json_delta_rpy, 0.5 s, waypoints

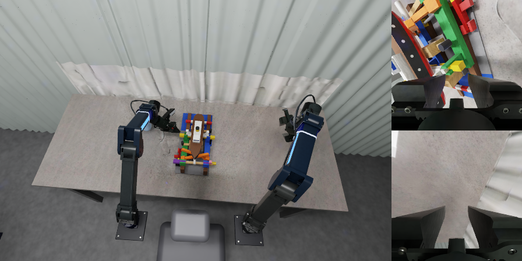R 400 -406 318, 40 7 -91, 86 30 40, 37. L 469 107 131, -3 -67 -74, 41 67 -62, 39. Camera -82 -27 1173, 47 2 -88, 4 -100 0

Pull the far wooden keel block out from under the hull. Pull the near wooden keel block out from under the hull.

{"right": {"position": {"x": 80.5, "y": 91.4, "z": -51.5}, "rotation": {"roll": 14.9, "pitch": 9.8, "yaw": -4.2}, "grip": 0.45}, "left": {"position": {"x": 8.1, "y": 11.4, "z": 4.5}, "rotation": {"roll": 11.0, "pitch": 23.1, "yaw": 40.7}, "grip": 0.48}}
